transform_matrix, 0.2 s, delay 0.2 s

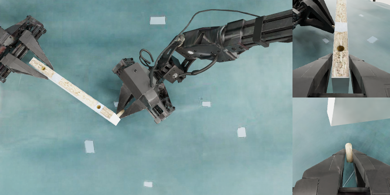R -30 69 33, -55 66 -51, 77 64 0, 6. L 56 228 74, -58 -81 -10, -81 59 -1, 16. Camera -166 2 797, 22 1 -98, 0 -100 -1
right matrix: -0.324 0.770 -0.549 -0.030 0.391 0.638 0.664 0.069 0.861 0.000 -0.508 0.033; gripper: 0.006
left matrix: -0.064 -0.810 -0.582 0.056 -0.077 0.586 -0.807 0.228 0.995 -0.007 -0.100 0.074; gripper: 0.016

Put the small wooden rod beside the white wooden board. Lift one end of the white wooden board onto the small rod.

right matrix: -0.323 0.771 -0.549 -0.038 0.400 0.637 0.659 0.076 0.858 -0.006 -0.514 0.024; gripper: 0.000
left matrix: -0.063 -0.811 -0.582 0.056 -0.076 0.586 -0.807 0.228 0.995 -0.006 -0.098 0.074; gripper: 0.000
